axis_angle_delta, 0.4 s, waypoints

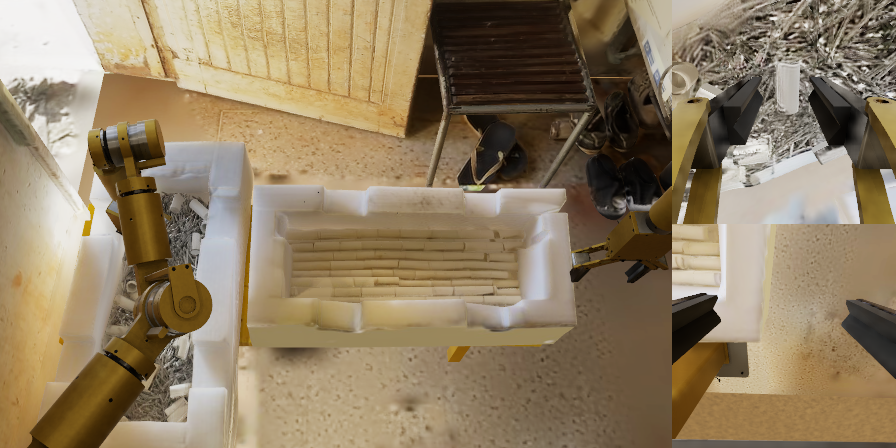R 430 -456 30, 0 2 -100, -1 -100 -2, 91. L 541 403 -87, 0 0 -100, 91 -42 0, 40. Camera -14 50 1099, 46 -1 -89, 0 -100 1

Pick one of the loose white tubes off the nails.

right rotation: 0.16 -0.87 0.47 0.1
left position: 0.1 0.1 -0.1; rotation: 0.20 -0.27 0.94 0.5; gripper: 0.0
